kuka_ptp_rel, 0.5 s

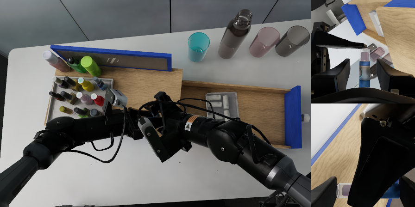R joints 45 95 -62 35 23 -110, 286 36 210, 31 62 -72, 71 35 61, 71. L joints -11 101 -42 84 -60 -96, 287 39 200, 16 -92 -37, 46 40 -79, 43. Camera 196 -1 780, 22 6 -97, -4 -100 -7

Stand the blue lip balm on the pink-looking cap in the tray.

R: PTP_REL {A1 -0.01, A2 -0.01, A3 0.00, A4 0.00, A5 -0.03, A6 -0.05}
R: GRIP(66.0)
L: PTP_REL {A1 -0.32, A2 0.37, A3 0.21, A4 -1.25, A5 0.31, A6 1.05}
L: GRIP(12.1)
